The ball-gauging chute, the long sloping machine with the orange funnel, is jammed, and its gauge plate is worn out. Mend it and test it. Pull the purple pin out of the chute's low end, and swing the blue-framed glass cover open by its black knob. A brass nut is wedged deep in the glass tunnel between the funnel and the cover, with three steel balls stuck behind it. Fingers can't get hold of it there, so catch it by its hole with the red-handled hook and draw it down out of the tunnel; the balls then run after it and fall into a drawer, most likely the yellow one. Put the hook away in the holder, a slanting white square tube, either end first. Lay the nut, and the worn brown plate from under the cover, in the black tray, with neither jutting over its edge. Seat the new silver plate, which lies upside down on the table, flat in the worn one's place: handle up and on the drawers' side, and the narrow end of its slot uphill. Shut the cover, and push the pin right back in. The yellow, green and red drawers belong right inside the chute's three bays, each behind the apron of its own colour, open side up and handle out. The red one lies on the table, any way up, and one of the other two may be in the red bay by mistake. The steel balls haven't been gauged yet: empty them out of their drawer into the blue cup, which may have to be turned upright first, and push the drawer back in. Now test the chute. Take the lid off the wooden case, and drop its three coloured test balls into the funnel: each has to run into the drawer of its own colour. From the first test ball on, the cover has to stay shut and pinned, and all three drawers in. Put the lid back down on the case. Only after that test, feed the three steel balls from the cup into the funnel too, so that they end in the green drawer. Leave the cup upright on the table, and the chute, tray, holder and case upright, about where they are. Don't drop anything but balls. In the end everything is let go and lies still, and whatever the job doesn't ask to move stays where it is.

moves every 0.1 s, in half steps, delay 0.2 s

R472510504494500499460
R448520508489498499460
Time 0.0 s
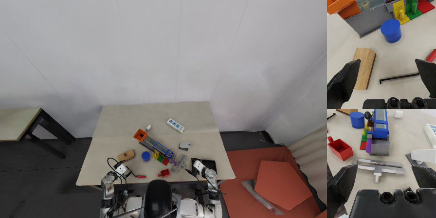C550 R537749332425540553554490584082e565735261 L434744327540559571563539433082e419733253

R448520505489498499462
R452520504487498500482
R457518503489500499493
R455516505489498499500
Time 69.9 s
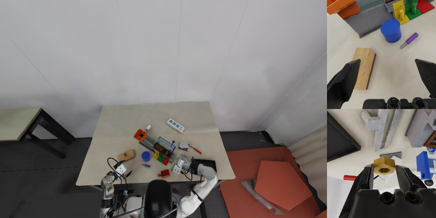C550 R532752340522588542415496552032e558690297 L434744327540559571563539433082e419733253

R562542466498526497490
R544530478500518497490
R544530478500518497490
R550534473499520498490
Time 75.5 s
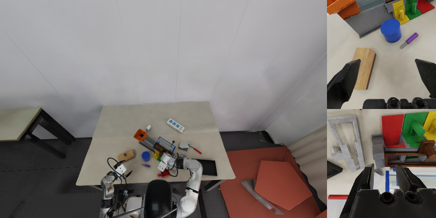C550 R504754343514594531420492559031e538697310 L434744327540559571563539433082e419733253

R445478528502496509500
R459480522502498509500
R466482519502498509500
R470482516503498508500
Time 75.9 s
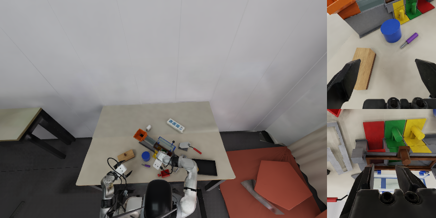C550 R494753346510594531417490555031e532697312 L434744327540559571563539433082e419733253

R471484515502498506500e479486499
R474482513502498506500e480486498
R479486512
R481490512
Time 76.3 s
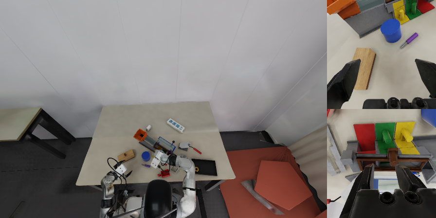C550 R490752348508595531416489554031e528697312 L434744327540559571563539433082e419733253

R479488512502498506500
R483486511502498506500
R489486509
R489486506
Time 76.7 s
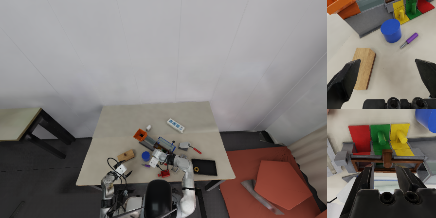C550 R488752349507595531416489553031e526697312 L434744327540559571563539433082e419733253

R491486505
R492486506
R492486506
R495488504
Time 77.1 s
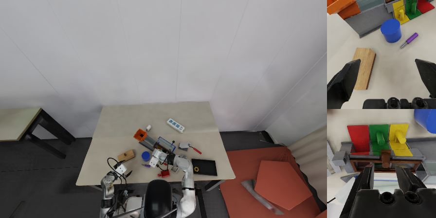C550 R487752349506595531416488553031e526697312 L434744327540559571563539433082e419733253

R497492502
R498496501
hold
hold
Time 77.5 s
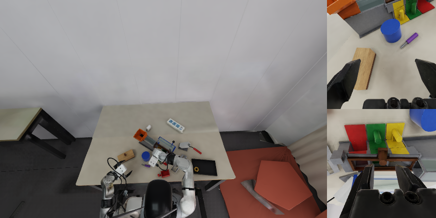C550 R487750350505595532416487553031e526697312 L434744327540559571563539433082e419733253

R502514506
R503524510
R506532511
R506526508
R505522506
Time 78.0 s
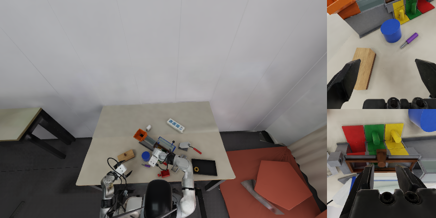C550 R486753351504595531417486553031e526698313 L434744327540559571563539433082e419733253

R505522506
R505524506
R505522506
R504518505
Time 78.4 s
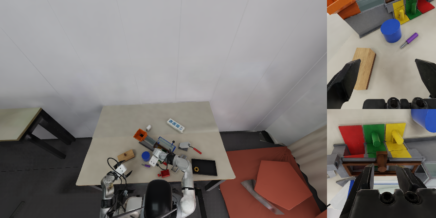C550 R487756352504595531417486553031e525700313 L434744327540559571563539433082e419733253

R505518503
R505518503
R505514503
R504510502
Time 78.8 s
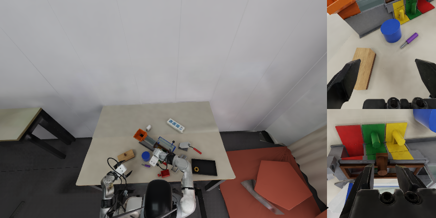C550 R487758353504595532417485553031e525701313 L434744327540559571563539433082e419733253

R504508499
R503508498
R503508498
R503508498
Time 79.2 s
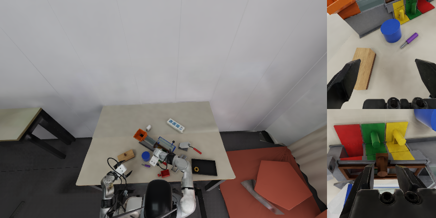C550 R487758353504595532417485553031e524702313 L434744327540559571563539433082e419733253

R502506499
hold
hold
hold
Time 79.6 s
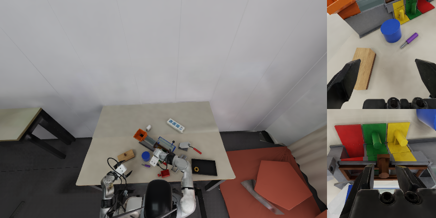C550 R487759353505595532416486553031e524702313 L434744327540559571563539433082e419733253

R500500500502500499469
R500500500502500499469
R500500500500500500483
R500500500500500500487
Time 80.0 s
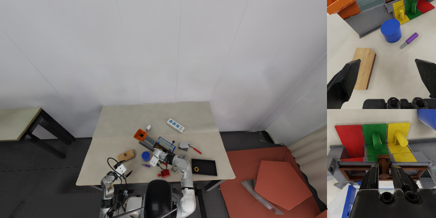C550 R487759353505595532416486553014e524702313 L434744327540559571563539433082e419733253

R500500500500500500487
R500500500500500500487
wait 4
R502494499
R503488498
R505482496
R506478498
R506478498
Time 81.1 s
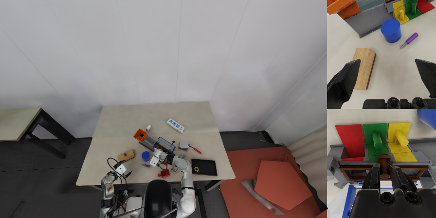C550 R488759353505595532416486552014e525702313 L434744327540559571563539433082e419733253

R509478498
R506476498
R508474497
R507470492
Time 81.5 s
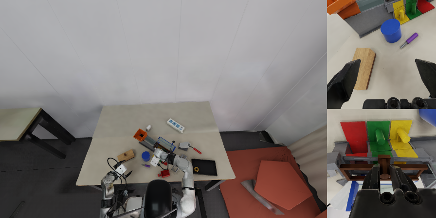C550 R489756352505595532416487552014e527700313 L434744327540559571563539433082e419733253

R509466488500498503490
R507460474495494507490
R509458463492490509490
R513456449490482510490
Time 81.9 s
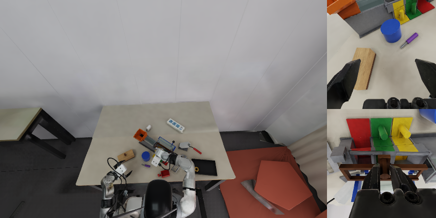C550 R492752350504595532416487552014e531697312 L434744327540559571563539433082e419733253

R520458441489478511490
R536466442490476510490
R546474441490474510490
R543482451493476508490
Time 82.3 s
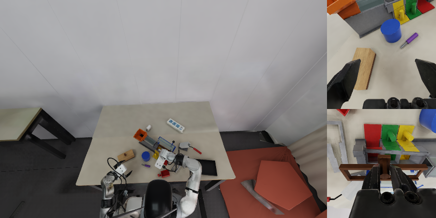C550 R497745342497597525412485545014e541693308 L434744327540559571563539433082e419733253

R548494457495476507490
R554502462498476507490
R568506467499478506490
R569510471500478503490
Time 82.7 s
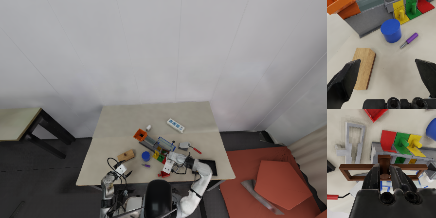C550 R508744334491597521408484535014e554691300 L434744327540559571563539433082e419733253

R570516476500480500490
R572522479502482499490
R546516487502488499490
R549518492502490496490
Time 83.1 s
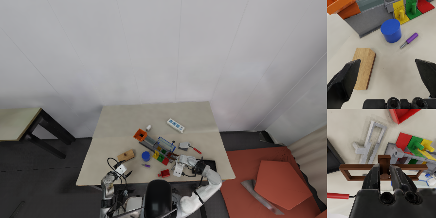C550 R521746330487597520405482526014e563692291 L434744327540559571563539433082e419733253

R556522494502490496490
R579528491503492495490
R551518493502492496490
R552520495503492495490
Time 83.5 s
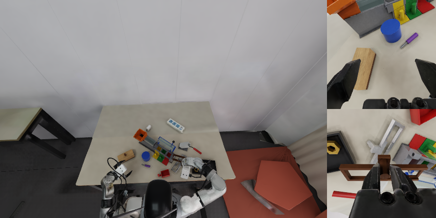C550 R532750329488597522403484520014e566693285 L434744327540559571563539433082e419733253

R557524498503492495490
R580532495504494492490
R554522498502496493490
R554524498502496493490
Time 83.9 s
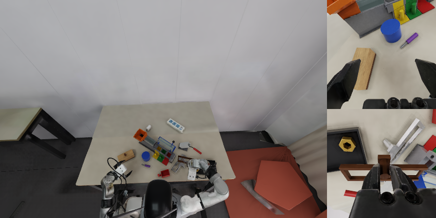C550 R542754328490597523402486515014e568694281 L434744327540559571563539433082e419733253

R560526499504496492490
R580534498504498489490
R556522500504498492490
R554522501505498491490
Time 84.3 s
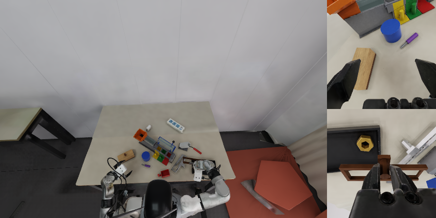C550 R552758328494597525401490512014e569695279 L434744327540559571563539433082e419733253

R553522499505500491490
R561526500504500489490
R552520502505500491490
R542516502504500492490
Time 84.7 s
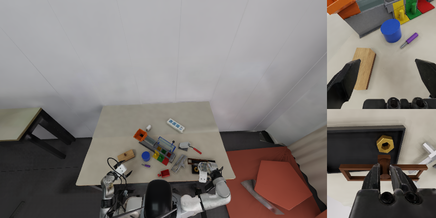C550 R561762327498596527401495510014e570696278 L434744327540559571563539433082e419733253

R534514501503500495490
R528512501502502496490
R524510499502502496490
R520508500
